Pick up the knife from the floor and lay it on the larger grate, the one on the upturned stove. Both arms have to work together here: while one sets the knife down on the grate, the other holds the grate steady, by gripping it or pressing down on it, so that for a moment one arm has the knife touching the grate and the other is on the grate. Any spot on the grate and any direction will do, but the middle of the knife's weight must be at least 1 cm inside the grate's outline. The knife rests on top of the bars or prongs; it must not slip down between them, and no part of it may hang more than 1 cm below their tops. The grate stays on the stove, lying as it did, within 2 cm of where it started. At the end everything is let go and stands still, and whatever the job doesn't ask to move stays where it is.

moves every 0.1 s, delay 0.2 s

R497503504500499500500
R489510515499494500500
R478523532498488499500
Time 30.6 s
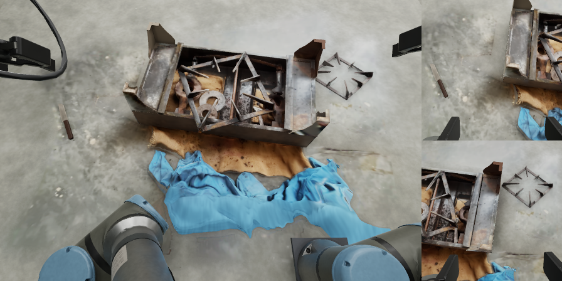C565 R595584333500587550600500500088 L415588330501589545600499499088

R467537547496482499500
R459551556496478498500
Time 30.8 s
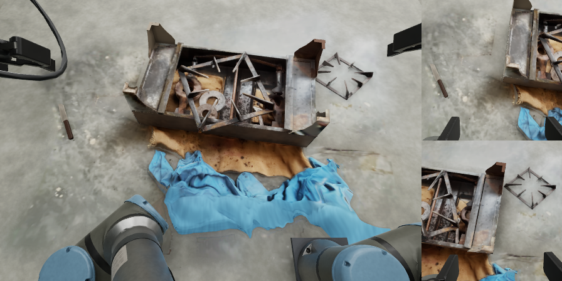C565 R593586336498587550600499505088 L415588330501589545600499499088

R452564561496473499500
R448576560497470499500
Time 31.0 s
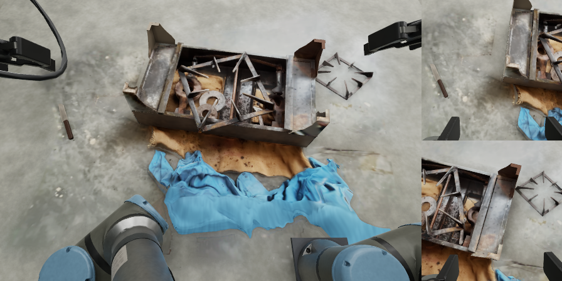C565 R587593345493588547599499516088 L415588330501589545600499499088

R447585556497468500500
R449591548498467501500
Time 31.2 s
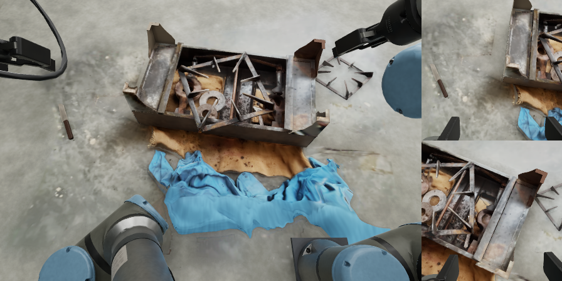C565 R577605356486589543594498533088 L415588330501589545600499499088

R451595539500467502500
R456593528501469502500
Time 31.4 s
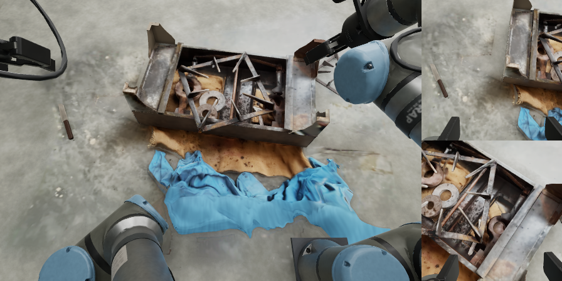C565 R567620366478590538586499552088 L415588330501589545600499499088

R461588517502472502500
R468579509502475503500
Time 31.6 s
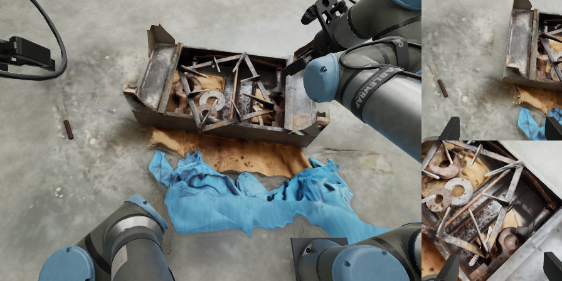C565 R558638372469589533573500569088 L415588330501589545600499499088

R475566503502479503500
R482550499502484503500
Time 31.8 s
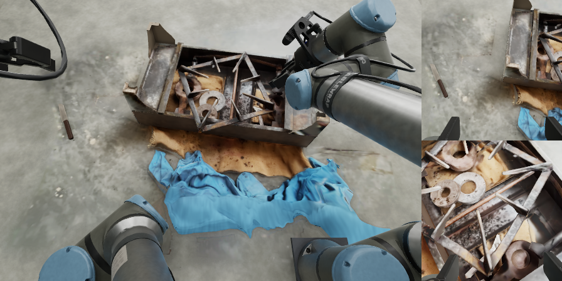C565 R551653375462588528560500580088 L415588330501589545600499499088

R489531498501490502500
R495514498500496501500
